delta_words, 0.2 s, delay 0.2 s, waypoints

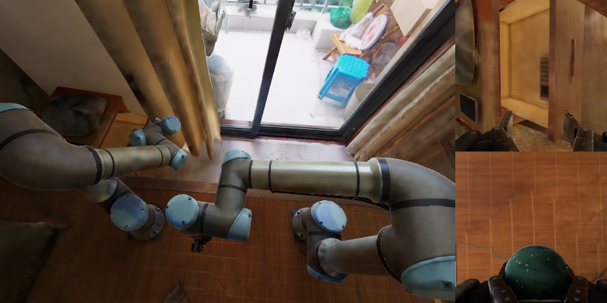R -66 801 102, 9 100 -3, -12 -2 -99, 62. L -427 935 542, -70 71 12, 70 71 -12, 64. Camera 1349, 2 88 47, 100 -2 0

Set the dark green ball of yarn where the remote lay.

R left 13 down 26 near 2 tipaway 0 close 40 L left 1 tipaway 0 close 1
